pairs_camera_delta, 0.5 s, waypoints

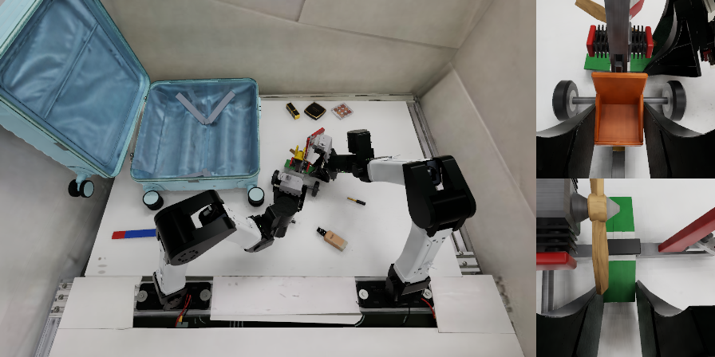R 155 -29 962, -79 -3 61, 36 -83 43, 32. L 79 23 886, 33 -73 60, 94 28 -17, 44. Camera 850, -1 -51 -86

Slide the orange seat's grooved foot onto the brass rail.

R: position x=-1 y=+3 z=-1 rotation rx=-0.4 ry=+0.4 rz=+0.0 grip=-10 | L: position x=-4 y=-2 z=+0 rotation rx=-0.8 ry=-0.2 rz=-1.0 grip=-44
